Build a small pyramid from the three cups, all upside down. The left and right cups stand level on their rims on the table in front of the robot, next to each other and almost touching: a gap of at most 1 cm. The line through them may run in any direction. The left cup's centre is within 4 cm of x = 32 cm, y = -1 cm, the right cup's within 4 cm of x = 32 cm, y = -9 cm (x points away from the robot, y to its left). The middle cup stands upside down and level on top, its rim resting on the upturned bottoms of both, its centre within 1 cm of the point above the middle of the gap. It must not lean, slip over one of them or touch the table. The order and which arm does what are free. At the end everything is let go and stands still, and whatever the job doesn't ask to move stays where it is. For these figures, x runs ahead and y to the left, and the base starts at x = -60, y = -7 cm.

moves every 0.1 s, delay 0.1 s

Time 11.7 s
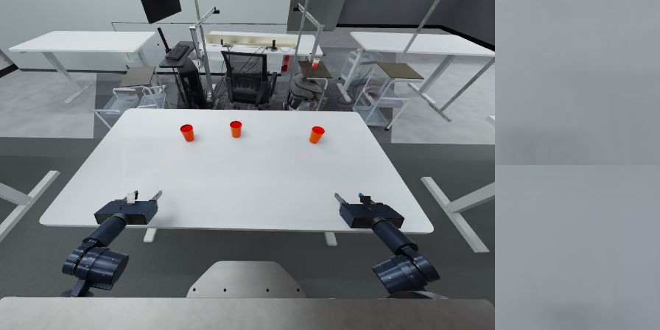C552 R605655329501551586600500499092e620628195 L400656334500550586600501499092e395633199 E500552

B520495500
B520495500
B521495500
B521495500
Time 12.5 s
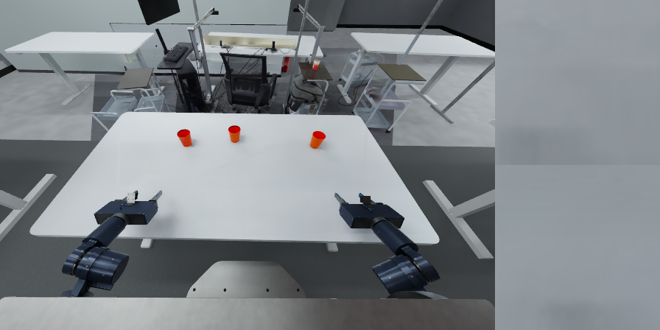C552 R605653333500551586600500499092e621626199 L400654337500550586600501500092e396631202 E500552

B521495500
B520495500
B520495500
B520496500
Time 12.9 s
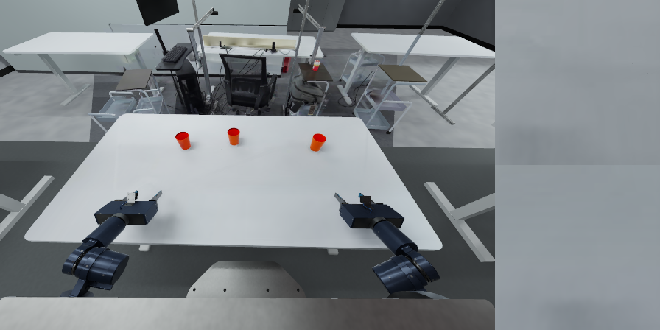C551 R606654334501551586600500498092e620627200 L401655340501550586600501499092e396632205 E500552

B520496500
B521496500
B521496500
B521495500
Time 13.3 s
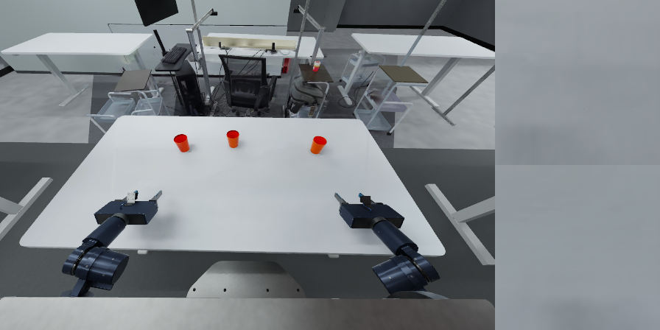C551 R601654332500551586600500500092e618627198 L396655334499550586600501501092e393632199 E500552

B521495500
B521495500
B521495500
B521496500
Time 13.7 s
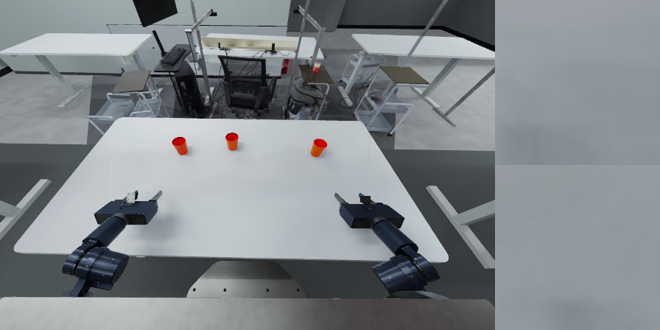C551 R603654334500551586600500500092e619627200 L398655337500550586600501500092e394632202 E500552

B520496500
B520496500
B520496500
B520495500
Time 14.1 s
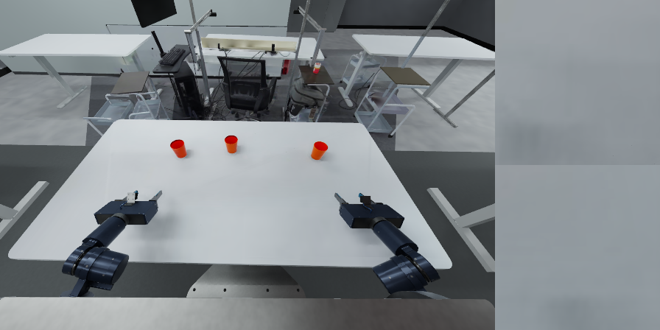C552 R603653334500551586600500499092e619626199 L398654338500550586600501500092e394631203 E500552

B521495500
B521495500
B521495500
B521496500
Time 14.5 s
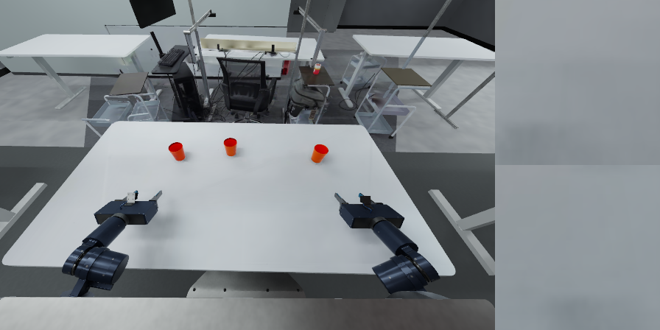C552 R601653332501551586600500499092e617626198 L397654337500550586600501499092e392631202 E500552

B521496500
B521496500
B521496500
B520495500
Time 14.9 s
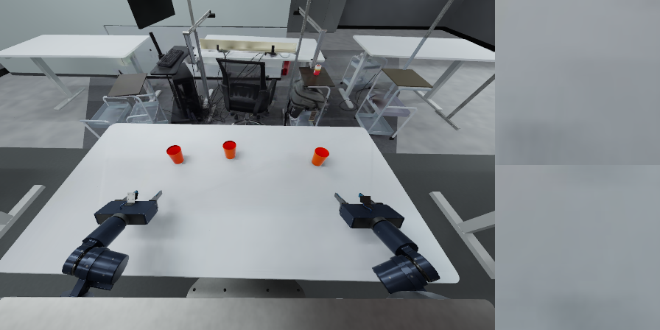C551 R602654332501551586600500498092e617627198 L398655338501550586600501499092e392632203 E500552

B520495500
B520495500
B520495500
B521496500
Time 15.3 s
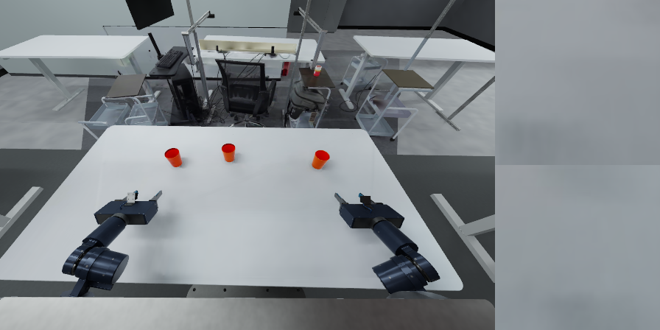C552 R604655335500551586600500500092e621628201 L400657338499550586600501501092e397633203 E500552

B521496500
B521496500
B521496500
B521495500
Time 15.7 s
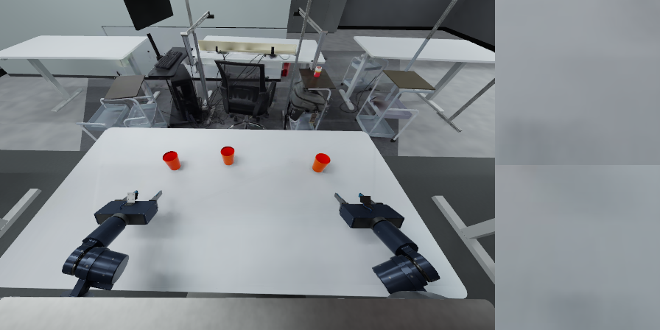C552 R602653332500551586600500499092e618626198 L397654336500550586600501500092e393631201 E500552

B516496500
B511497500
B506498500
hold
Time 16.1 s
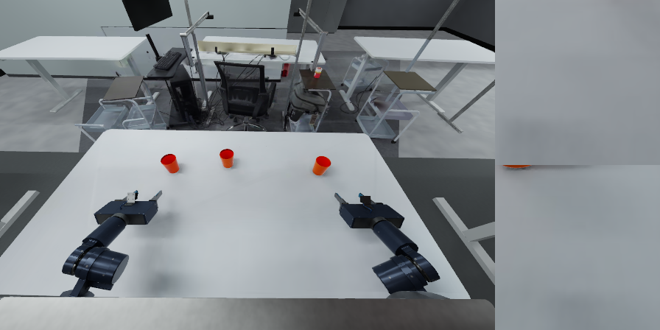C553 R604655332500551586600500500092e621628198 L400656334499550586600501501092e396633200 E500552

hold
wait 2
L501494504498501500494
L502489507496501500494
L504476517492501500500
